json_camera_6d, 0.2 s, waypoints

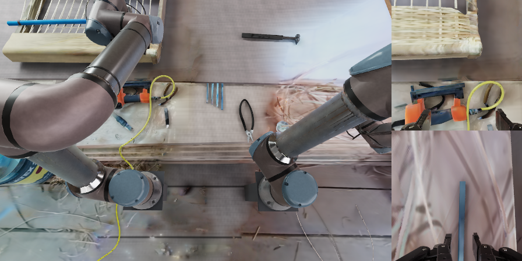R 671 -57 1022, 3 29 96, -6 96 -29, 31. L -265 -339 903, 0 29 96, 100 5 -1, 87. Camera 999, 0 -32 -95
{"right": {"position": [0.671, -0.057, 1.022], "rotation": [0.997, 0.050, -0.051, -0.063, 0.956, -0.286], "gripper": 0.031}, "left": {"position": [-0.265, -0.339, 0.903], "rotation": [0.049, -0.955, 0.293, 0.999, 0.047, -0.014], "gripper": 0.087}}

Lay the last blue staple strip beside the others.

{"right": {"position": [0.678, -0.053, 1.032], "rotation": [0.997, 0.049, -0.053, -0.063, 0.957, -0.285], "gripper": 0.031}, "left": {"position": [-0.266, -0.339, 0.903], "rotation": [0.049, -0.955, 0.293, 0.999, 0.047, -0.014], "gripper": 0.087}}
